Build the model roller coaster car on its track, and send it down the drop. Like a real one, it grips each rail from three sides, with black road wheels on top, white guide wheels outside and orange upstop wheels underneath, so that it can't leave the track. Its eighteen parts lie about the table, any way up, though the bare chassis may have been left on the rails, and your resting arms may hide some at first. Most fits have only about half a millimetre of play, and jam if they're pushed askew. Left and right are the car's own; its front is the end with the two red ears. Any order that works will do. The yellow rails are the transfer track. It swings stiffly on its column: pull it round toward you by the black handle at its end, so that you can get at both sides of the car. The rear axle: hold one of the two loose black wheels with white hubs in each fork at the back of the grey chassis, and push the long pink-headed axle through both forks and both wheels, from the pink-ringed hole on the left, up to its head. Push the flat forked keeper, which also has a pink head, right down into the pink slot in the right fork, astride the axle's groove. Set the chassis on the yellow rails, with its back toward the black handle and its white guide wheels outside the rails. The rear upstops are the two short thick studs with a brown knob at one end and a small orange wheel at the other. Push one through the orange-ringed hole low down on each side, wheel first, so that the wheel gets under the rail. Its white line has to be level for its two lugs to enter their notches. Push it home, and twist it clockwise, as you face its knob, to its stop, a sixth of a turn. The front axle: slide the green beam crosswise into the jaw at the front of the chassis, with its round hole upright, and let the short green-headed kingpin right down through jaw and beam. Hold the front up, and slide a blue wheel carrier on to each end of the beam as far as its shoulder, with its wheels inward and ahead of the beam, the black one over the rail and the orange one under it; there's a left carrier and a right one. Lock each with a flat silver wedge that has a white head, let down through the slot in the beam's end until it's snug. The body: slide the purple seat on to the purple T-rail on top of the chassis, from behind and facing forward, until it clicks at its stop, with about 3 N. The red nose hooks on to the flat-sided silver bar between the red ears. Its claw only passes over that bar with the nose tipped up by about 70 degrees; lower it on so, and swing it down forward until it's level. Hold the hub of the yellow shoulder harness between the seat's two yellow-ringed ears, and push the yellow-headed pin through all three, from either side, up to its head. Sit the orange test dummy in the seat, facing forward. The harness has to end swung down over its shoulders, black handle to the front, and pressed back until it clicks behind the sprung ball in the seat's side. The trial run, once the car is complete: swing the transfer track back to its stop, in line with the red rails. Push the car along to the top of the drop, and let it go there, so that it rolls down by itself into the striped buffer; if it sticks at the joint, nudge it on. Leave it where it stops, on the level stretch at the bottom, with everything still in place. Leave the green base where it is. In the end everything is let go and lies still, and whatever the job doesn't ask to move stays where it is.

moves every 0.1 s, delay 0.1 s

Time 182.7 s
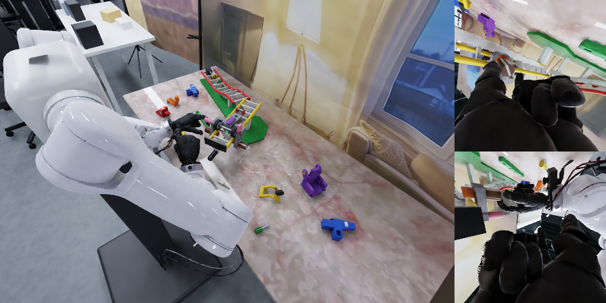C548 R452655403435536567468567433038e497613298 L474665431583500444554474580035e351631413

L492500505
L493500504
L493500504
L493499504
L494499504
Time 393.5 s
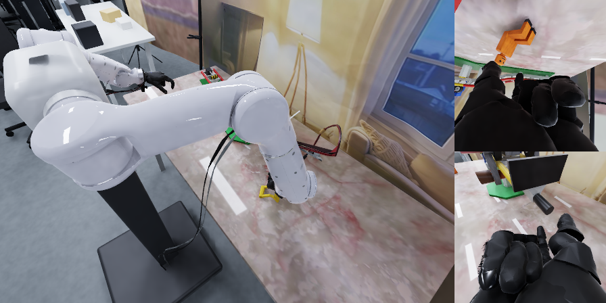C548 R559671376559514580550416478031e512562331 L418670515569559458553498585036e338588453

L516512490499500501500
L509506494
L508504496500501500495
L508506496500500500495
L508506496
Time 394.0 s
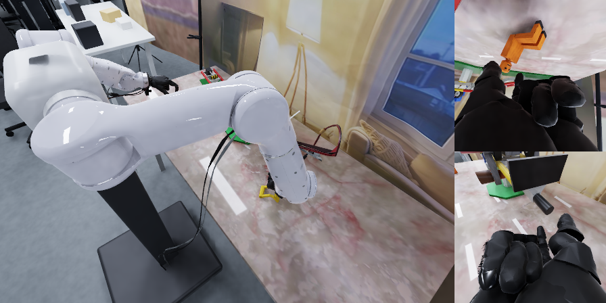C548 R559671376559514580550416478031e512562331 L424675512568560458553499585035e339593452

L507505496
L506504496
L505504497
L505504497
L505504497
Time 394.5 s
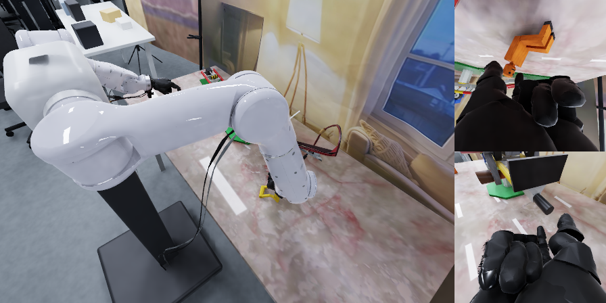C548 R559671376559514580550416478031e512562331 L427677510569559458553499585034e340596451

L503503498
L502502499500500501476
L501501500500500501476
L501500500500501500494
L500500499500501500495
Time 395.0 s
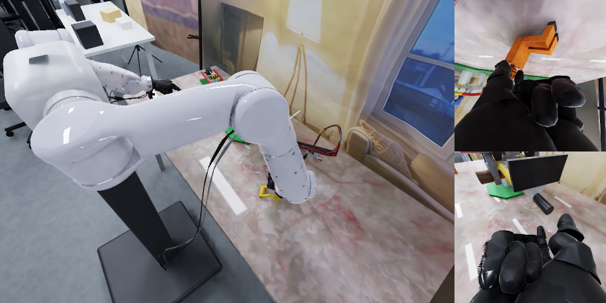C548 R559671376559514580550416478031e512561331 L428678509568560458553500585016e340596451

L500500500500500500495
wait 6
R497491499499507501506 L503483499499501500490
R494482497499515503506 L506467497499502499490
R493479499499514504500 L515463495499504498490
R494482501499511503500 L521470491498505498490
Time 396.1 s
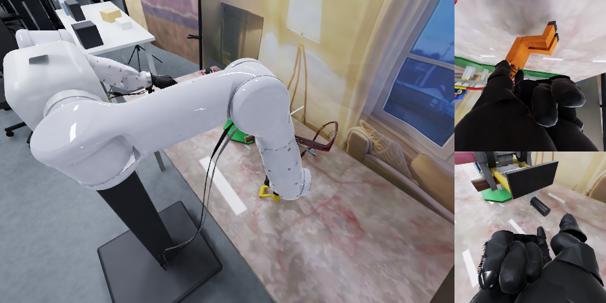C548 R558667375569517571549417473035e511555331 L429671509568558455555501584016e339591453

R495483502499510502500 L524472489498505497490
R495489502500506501500 L517479494499503498490
R496488502500506501500 L518480494499504498490
R496487501499509502500 L522477491499504498490
R495483503499510503500 L527470490499504496490
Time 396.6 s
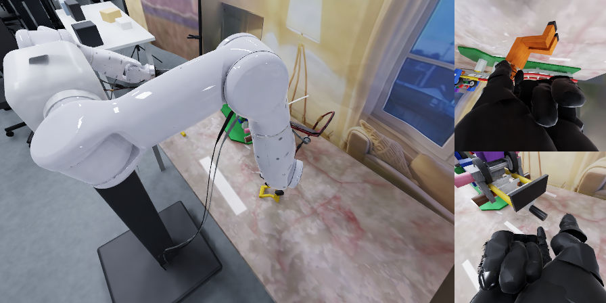C548 R556661374579521558547418466036e508545331 L439660503566555448561503580016e339586455

R496488503500506502500 L518479494499503497490
R496488504500506501500 L519483492499503498490
R495487503499510502500 L524482488499503498490
R494483506499510502500 L530477484499504497490
R496488505500506501500 L520484490499502498490
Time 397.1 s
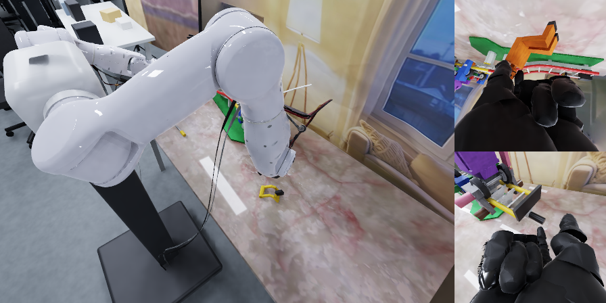C548 R554654375586526543544419460036e505537331 L449651498564552443565503575016e341586455

R496488506500506501500 L521485489499502497490
R495487505499509502500 L526486485499502498490
R494483509499510502500 L531483481499503497490
R496488506500506502500 L521487487500502498490
R495488508500506502505e495490495 L520488487499502498490
